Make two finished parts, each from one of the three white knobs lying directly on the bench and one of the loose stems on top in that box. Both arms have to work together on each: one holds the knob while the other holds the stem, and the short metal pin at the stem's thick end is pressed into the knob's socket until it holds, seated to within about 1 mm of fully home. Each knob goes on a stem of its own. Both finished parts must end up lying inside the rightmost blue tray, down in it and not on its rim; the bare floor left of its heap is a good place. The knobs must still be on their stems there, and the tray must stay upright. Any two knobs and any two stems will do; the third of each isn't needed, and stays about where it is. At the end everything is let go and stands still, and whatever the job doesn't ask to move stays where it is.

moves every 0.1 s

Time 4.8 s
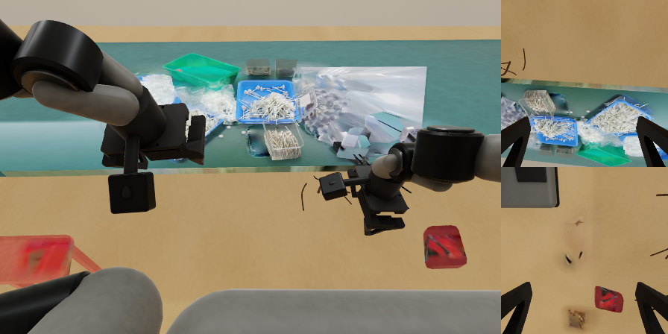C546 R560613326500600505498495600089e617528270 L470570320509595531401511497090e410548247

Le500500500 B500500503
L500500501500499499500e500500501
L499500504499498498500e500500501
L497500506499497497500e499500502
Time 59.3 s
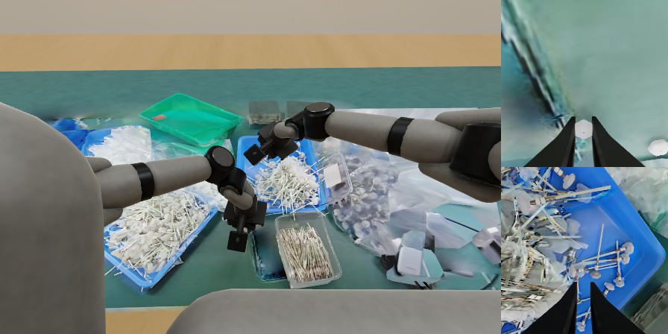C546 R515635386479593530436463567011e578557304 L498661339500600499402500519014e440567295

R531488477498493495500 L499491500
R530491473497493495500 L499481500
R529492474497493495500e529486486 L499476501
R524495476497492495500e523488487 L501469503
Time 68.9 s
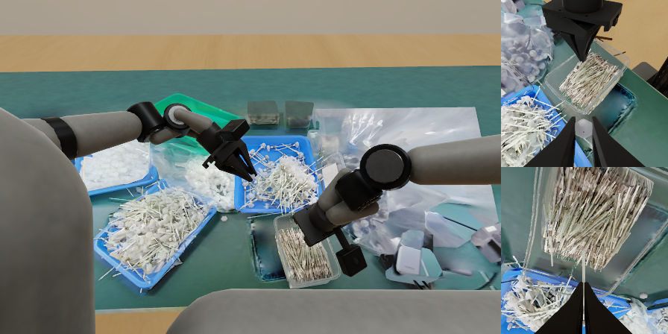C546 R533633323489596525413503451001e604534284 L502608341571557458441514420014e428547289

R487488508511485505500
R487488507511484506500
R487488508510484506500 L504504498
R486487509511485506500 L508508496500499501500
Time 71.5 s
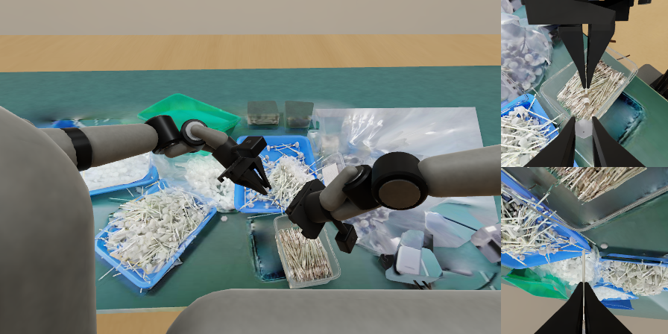C546 R521624329459581543442513419001e605532282 L510614336571557458442514420014e429549290

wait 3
L501501498
L502502496
L502502496
L501504496
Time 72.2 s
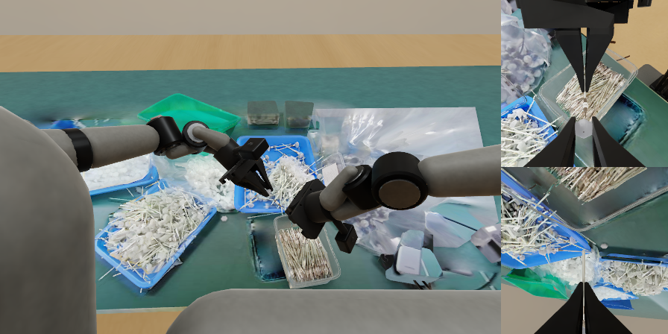C546 R521624329459581543442513419001e605532282 L511615335571557458442514420014e429549290

L501504497
L501503497
L502504497
L503504498
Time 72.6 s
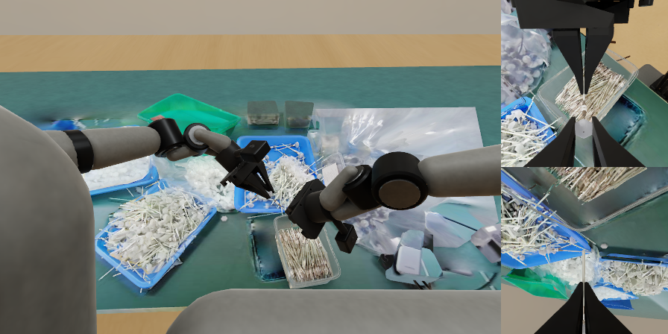C546 R521624329459581543442513419001e605532282 L512615334571557459442514420014e429550290

L503505497
L503504498
L504504497
L505504497
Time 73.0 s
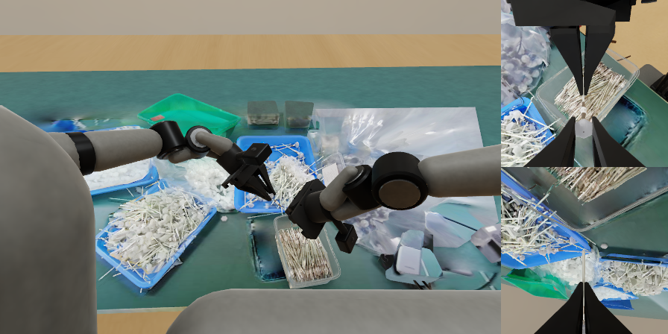C546 R521624329459581543442513419001e605532282 L513617334571557459442514420014e429550290

L505505497
L504504497
L504505496
R498499499 L505506496
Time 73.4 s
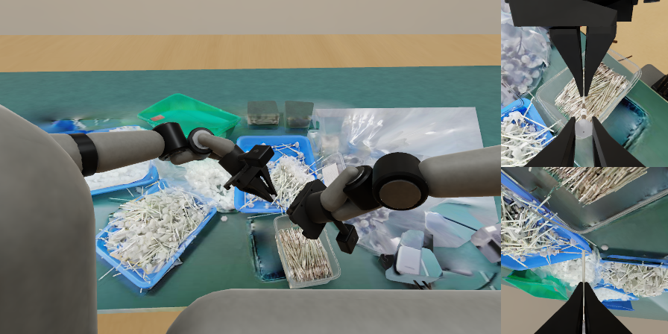C546 R522624329460581542442513420001e605532281 L514618333571557459442514420014e430551290

L506506495
L504505496
R499499500 L504505497
R499499501 L505506496
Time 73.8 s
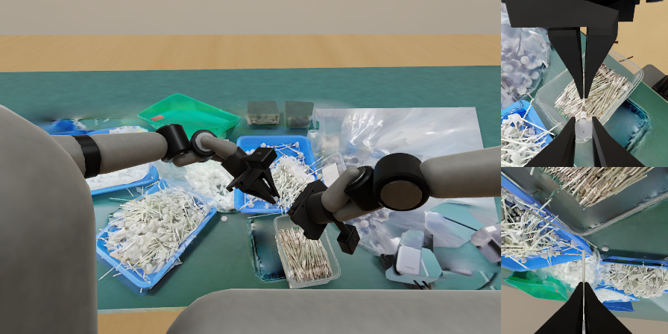C546 R523625329460581542442513420001e606532281 L515618333571557459442515420014e430551291

R498498501 L506507495
R497498500 L504507494
R496497500 L505507493
R496497501 L506508493
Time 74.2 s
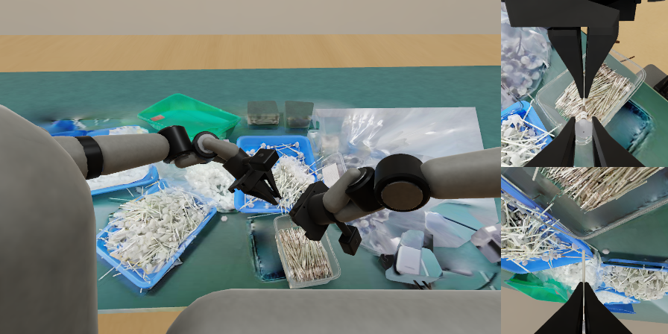C546 R524625329461582542442514420001e606532281 L516619333571558460442515420014e430552291

R495496501 L507508492
R494496501 L506508492
R493495502 L507508491
R492494502 L508508491
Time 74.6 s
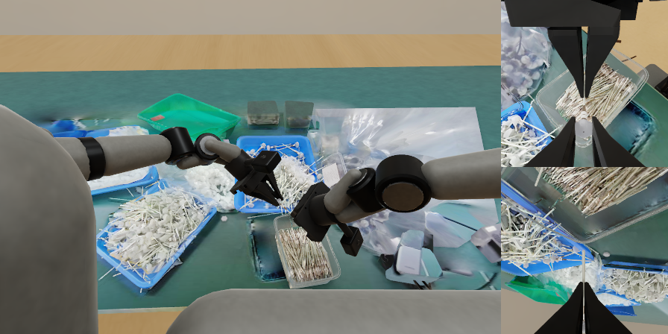C546 R525626328462583542441514420001e606532281 L517620333571558461443515419014e431552291

R492493502 L508509489
R490493502 L508508489
R489492503501499503500 L500500500500500500500
R489491503502499503500 L500500500
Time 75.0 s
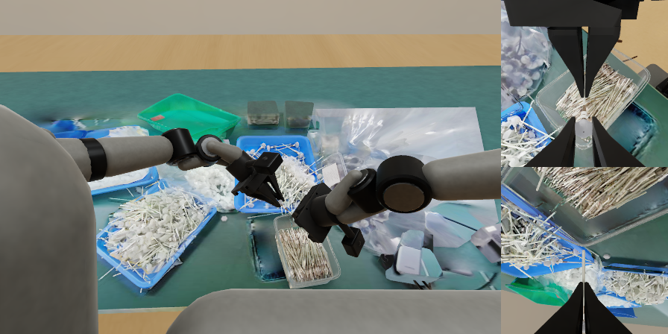C546 R525626328463583542441514420001e606532281 L518620333571558461443515419014e431552291

R489491503502499503500
R489492503501499503500 L501501498
R489492503501499503500 L501501498
R489492503502499503500 L498499500
R489492503502499503500 L495497501
R489492502501499503500 L496497501500500500516
R490493502 L497499500499500500516
R492496500 L499498500499501500510
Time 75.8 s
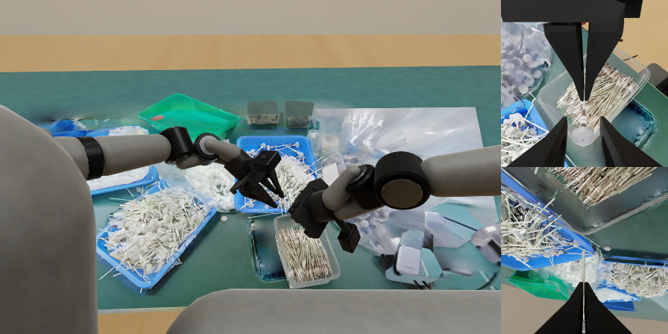C546 R523624330460581543441514420001e606531281 L517620333571558461443515419028e431552291

R497500498
R497500498
R497500498
R497500498 L495495502500500499509
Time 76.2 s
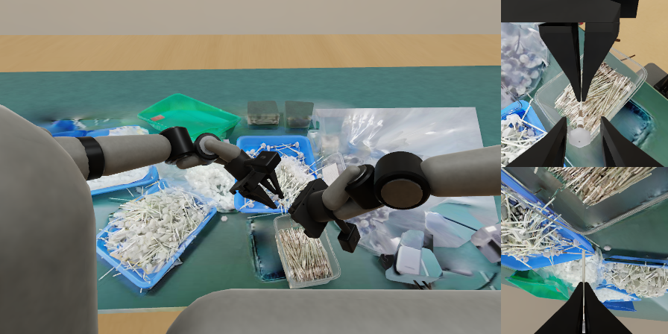C546 R523624330460581543442514420001e606531281 L517620333571558460443515419030e430551291

R498500498 L491490505500500499509
R497500498 L481484511500500500505
R498500498 L476479515
R497501504498504502500 L472482512
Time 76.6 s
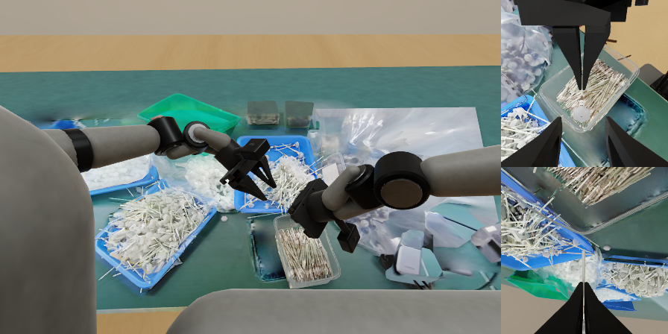C546 R523624330460581542441513420001e605532281 L511614336571558459442514420036e429549290

R496501509497508503500 L471488504
R496502518496513505500 L471491501
R498506520494517505500 L471490502
R498507521494518505500 L482493502
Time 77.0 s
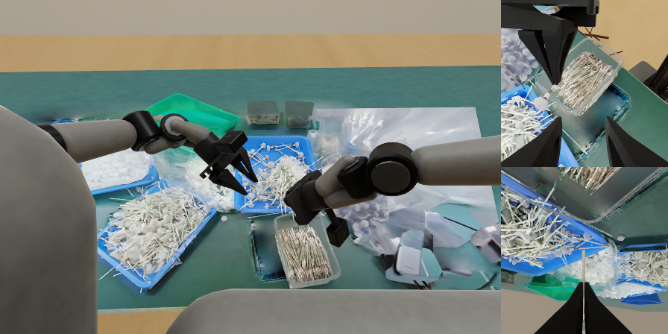C546 R521623337462581545427503432001e605534284 L500611336571558459442514419036e425546287

R496506520494517506500 L492497502
R497507520494517506500 L499498501
R498507520493518505500 L499498501
R497507519493518505500 L499498501
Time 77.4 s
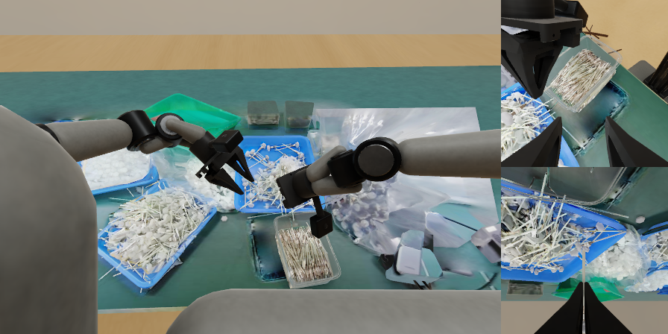C546 R519624346466582546413491452001e603539287 L499611336571558460443514419036e425545286

R497506520494517506500 L499498502
R497507520493517506500 L500498501
R498508520493518505500 L500499501
R497507519493517505500
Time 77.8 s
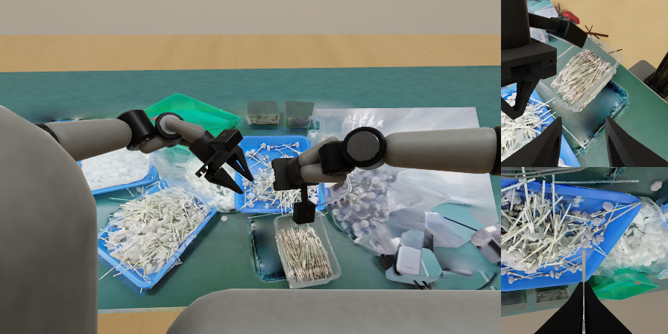C546 R518625355470583547405480476001e601544290 L499610336571558460443514419036e425545286

R497508518493517506500
R498508519493518505500
R497509518493517505500
R495510518493517506500
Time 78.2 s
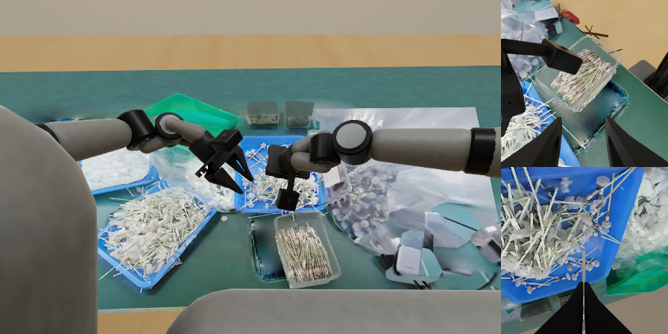C546 R516626363474584547405470501001e597550293 L499610336571558460443514419036e425545286

R496511520492517506500
R496513520492517505500
R496513520492517505500
R494515519492517506500
